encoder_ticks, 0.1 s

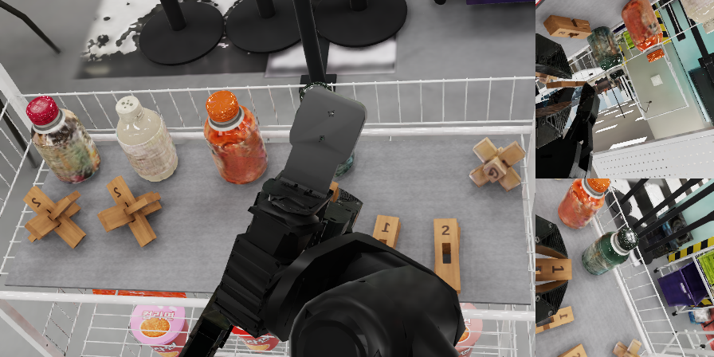R joints -21 -20 37 -103 -80 24 -68, 566 -81 126, 73 0 -68, -26 -92 -28, 24. L joints 6 17 -49 -94 76 -32 -5, 464 -13 132, 93 -37 7, -21 -34 92, 27. Camera 151 -202 733, 56 24 -79, 14 -97 -19
1809,1820,2470,876,1143,2317,1270,24,2121,2241,1487,982,2918,1681,1986,27

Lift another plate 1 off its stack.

1822,1834,2466,859,1149,2291,1263,0,2108,2221,1486,1005,2918,1681,1977,28
